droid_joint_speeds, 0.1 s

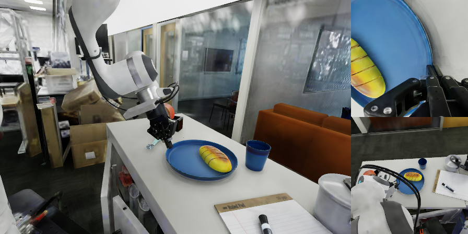R joints 3 11 -5 -136 -44 141 30, 496 -91 31, 2 -45 -89, -3 89 -45, 4. Camera -36 -402 349, 83 45 -32, 49 -87 5

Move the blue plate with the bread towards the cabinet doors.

[0.02, 0.08, -0.02, 0.01, -0.09, 0.05, 0.10, 1.00]
